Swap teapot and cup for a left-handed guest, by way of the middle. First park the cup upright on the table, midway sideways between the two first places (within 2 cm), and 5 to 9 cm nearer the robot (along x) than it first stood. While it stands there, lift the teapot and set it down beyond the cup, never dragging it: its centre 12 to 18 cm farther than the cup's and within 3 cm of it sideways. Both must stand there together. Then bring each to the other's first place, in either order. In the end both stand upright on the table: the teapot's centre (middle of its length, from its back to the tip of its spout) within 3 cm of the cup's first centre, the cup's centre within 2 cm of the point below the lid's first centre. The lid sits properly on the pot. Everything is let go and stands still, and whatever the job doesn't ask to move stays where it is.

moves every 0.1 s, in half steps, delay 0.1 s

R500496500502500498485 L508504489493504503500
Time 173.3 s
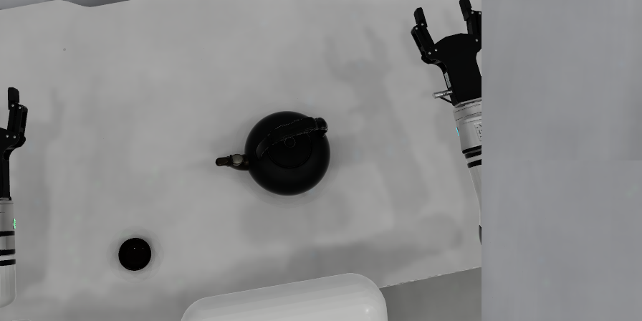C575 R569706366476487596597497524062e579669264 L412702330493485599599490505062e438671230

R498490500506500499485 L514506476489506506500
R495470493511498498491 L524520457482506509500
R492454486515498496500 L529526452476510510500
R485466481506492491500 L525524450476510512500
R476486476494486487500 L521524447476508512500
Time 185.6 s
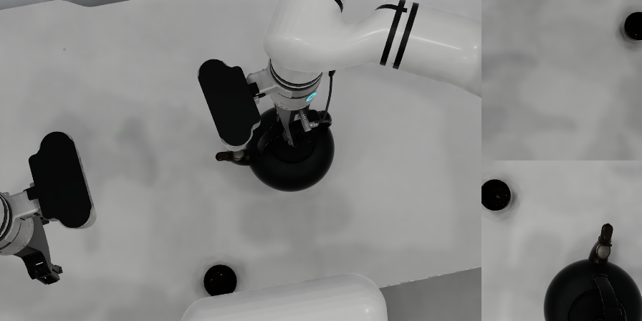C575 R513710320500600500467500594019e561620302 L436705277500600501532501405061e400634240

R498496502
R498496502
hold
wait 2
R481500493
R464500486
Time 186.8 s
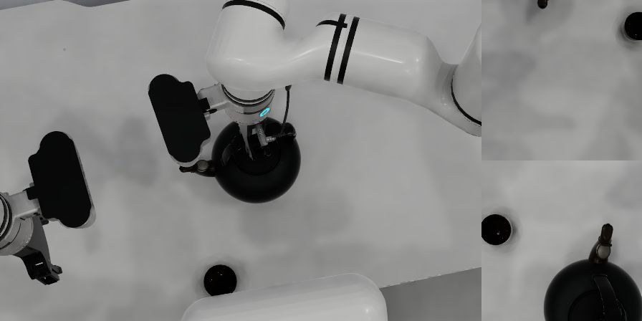C575 R499710315500600500468500595019e548620299 L436705277500600501533501406061e400633240

R447502477
R456506482
R462510483
R472514487
R477516490
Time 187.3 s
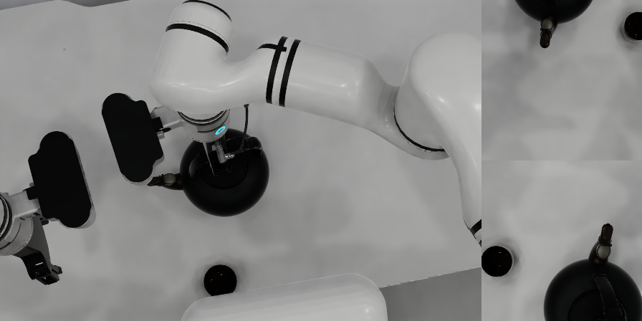C575 R488711310500600500468500595019e537621295 L436705277500600501533501406061e400633240

R487518494
R491518494
R494516497
R496516499
R498516500
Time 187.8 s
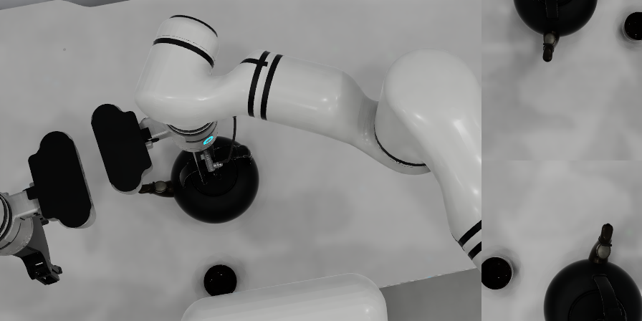C575 R484715309500600499467500595019e533623292 L436705277500600501533501406061e400633240

R500516500
R500516500
R502516502
R502510500
R502506500
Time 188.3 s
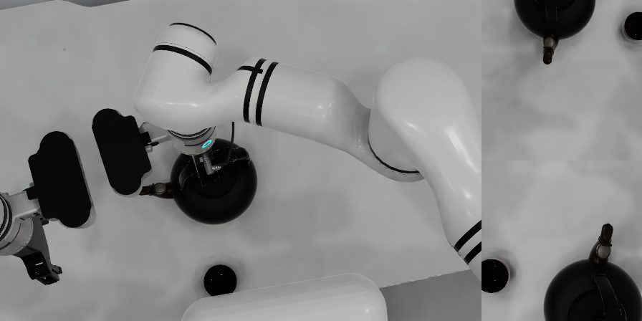C575 R484718309500600500467500594019e532624291 L436705277500600501533501406061e400633240

R502504500
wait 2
R502502500500500500540
R502500500500500500540
R502500500500500500536
R502500500500500500517
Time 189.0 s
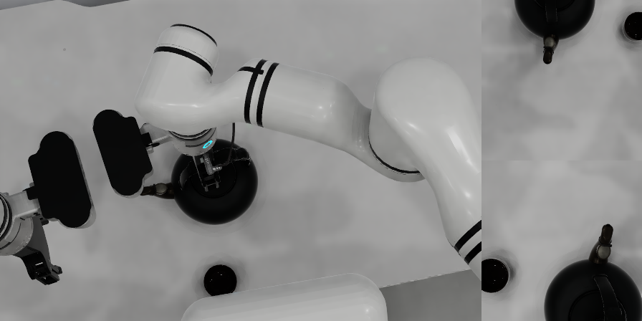C575 R484718309500600500467500594051e533625292 L436705277500600501533501406061e400633240

R521498508500502500505
R542494515
R561492523500502502500
R565492523499502504500
R569494524499502504500
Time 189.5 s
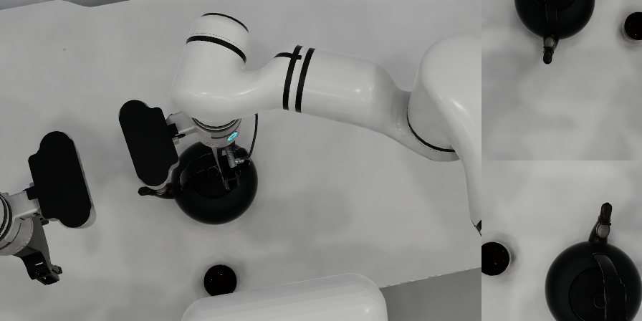C575 R494717312498600500468500595062e545625297 L436705277500600501533501406061e400633240

R567494522497502504500
R564502505497504506500
R559510488497504506500
R534522465497502506500
R513528449499502506500
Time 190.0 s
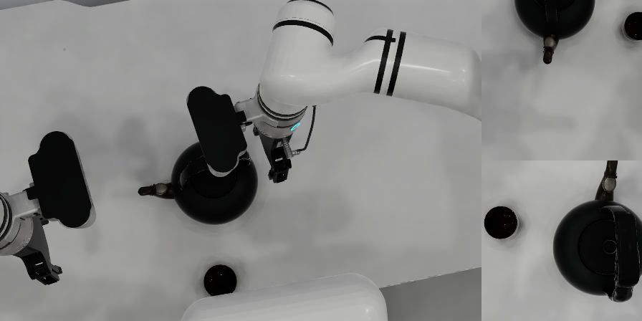C575 R508718312493600498471500596062e562627301 L436705277500600501533501406061e400633240

R496530438
R494530440497500504500
R488532439497500506500
R490532439
R489530437499500504500
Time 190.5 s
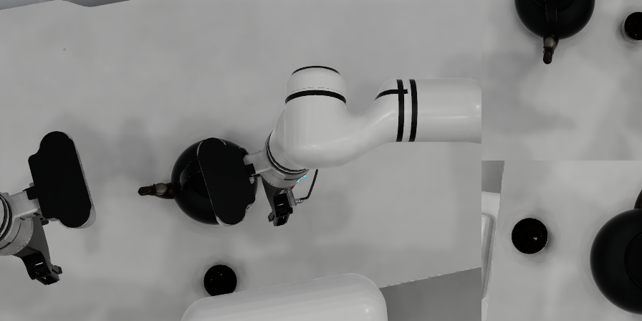C575 R507726298489599497472500596062e567633299 L436705277500600501533501406061e400633240

R487530437497500506500
R490528441
R493526448499500504500
R491520456
R493518460
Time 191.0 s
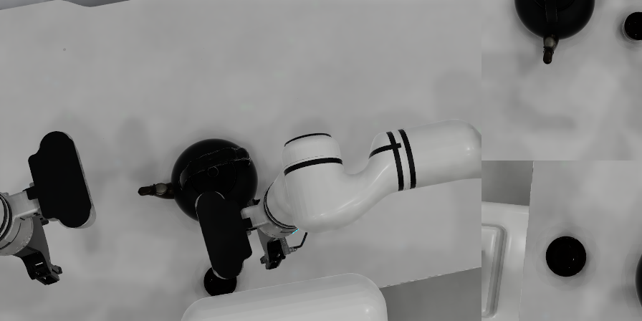C575 R504733284486599497473499596062e566641296 L436705277500600501533501406061e400633240

R493514468498498502500
R497512471
R496510477500500502500
R496508479
R497508481
